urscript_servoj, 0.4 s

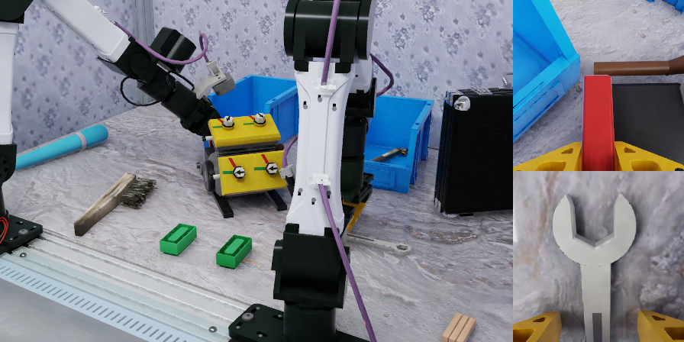R joints 17 102 59 -46 -1 -77, 284 -215 13, 0 2 -100, 100 6 0, 45. L joints -20 101 56 2 18 16, 417 111 86, 56 -51 -65, -68 -74 0, 16. Camera -575 -594 513, 78 49 -39, 53 -85 -1
servoj([0.2930, 1.7849, 1.0292, -0.8001, -0.0217, -1.3357]) # right
rq_move(132) # right
servoj([-0.3509, 1.7705, 0.9819, 0.0419, 0.3102, 0.2846]) # left
rq_move(211) # left

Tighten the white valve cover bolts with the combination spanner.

servoj([0.2930, 1.7850, 1.0284, -0.8001, -0.0217, -1.3357]) # right
rq_move(214) # right
rq_move(255) # left
